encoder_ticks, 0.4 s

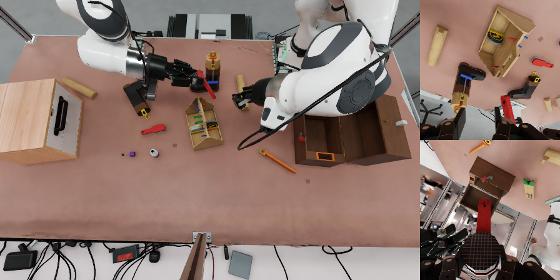R joints -2 -2 39 -125 97 131 35, 433 -9 413, 2 95 -30, -91 -11 -40, 48. L joints -17 28 -10 -67 -31 78 -65, 494 127 413, -49 -39 -78, 60 -80 2, 42. Camera 836 32 936, -32 -1 -95, -2 100 0
2028,2027,2490,631,3147,3533,2446,48,1859,2370,1934,1285,1700,2940,1307,42

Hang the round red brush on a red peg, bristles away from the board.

2050,2080,2510,704,2916,3533,2472,9,1861,2347,1936,1247,1741,2926,1374,42
